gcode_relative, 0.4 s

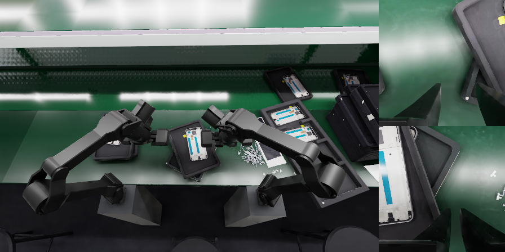R 185 -132 128, 24 1 -97, 4 -100 0, 8. L 188 152 133, 22 -23 -95, -13 -97 21, 31. Camera -154 -19 838, 51 3 -86, 1 -100 -3

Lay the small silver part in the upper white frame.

T1 G91 G1 X20.1 Y-55.9 Z-57.0 A-1.4 B7.7 C-7.1 S8.1
T2 G91 G1 X0.0 Y0.0 Z0.0 A0.0 B0.0 C0.0 S32.0
